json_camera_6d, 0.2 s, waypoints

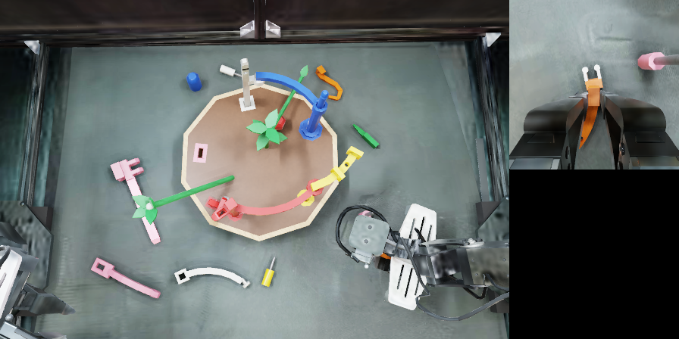R 212 143 678, -26 13 96, 33 -92 22, 10. L -236 188 480, 47 37 80, 36 -91 21, 24. Camera 718, -1 -22 -98
{"right": {"position": [0.212, 0.143, 0.678], "rotation": [-0.909, -0.369, -0.193, 0.328, -0.920, 0.215], "gripper": 0.010}, "left": {"position": [-0.236, 0.188, 0.480], "rotation": [-0.803, -0.192, 0.564, 0.365, -0.907, 0.211], "gripper": 0.024}}

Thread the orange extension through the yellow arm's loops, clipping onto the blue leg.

{"right": {"position": [0.213, 0.139, 0.653], "rotation": [-0.908, -0.367, -0.201, 0.323, -0.920, 0.220], "gripper": 0.000}, "left": {"position": [-0.236, 0.188, 0.480], "rotation": [-0.803, -0.192, 0.564, 0.365, -0.907, 0.211], "gripper": 0.024}}
